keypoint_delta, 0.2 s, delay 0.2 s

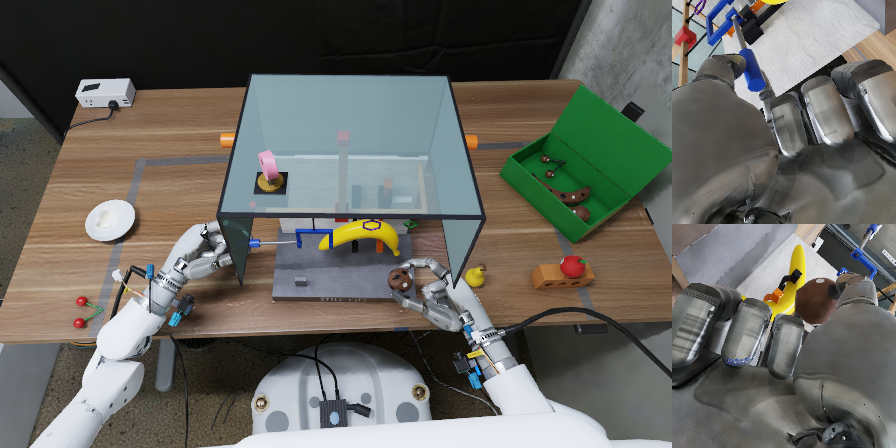R 118 717 300, -92 29 25, -31 -18 -93, 43, tips -65 -139 231, -64 -194 231, -28 -145 132, -7 -147 129, 13 -153 122. L -162 697 373, 100 5 -1, 1 10 99, 11, tips -62 157 215, -64 178 217, -33 152 123, -12 153 120, 8 160 113. Camera 868, 0 86 51, 100 0 0

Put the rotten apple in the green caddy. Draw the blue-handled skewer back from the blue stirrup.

R543485513497525451525545530i500500500r500500500 L500500500500500495500501505t500500500i500500500r500500500
